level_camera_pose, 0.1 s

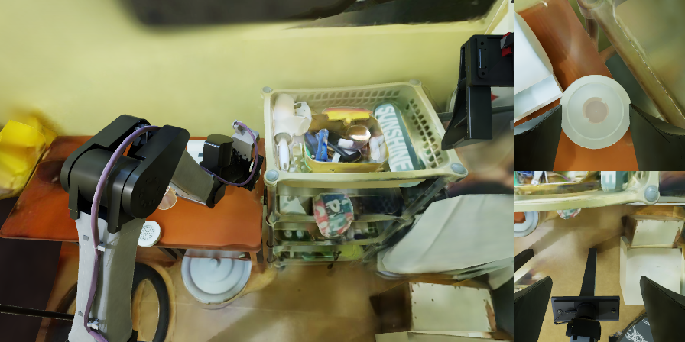R 267 253 204, 3 88 47, 100 0 -7, 87. L -48 648 425, 45 56 70, 85 -2 -53, 63. Camera 724, -3 84 54, 100 4 0
R567563301503588547600500493087 L488662356545556570585498447063

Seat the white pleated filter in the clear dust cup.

L483642353546552573585500447045
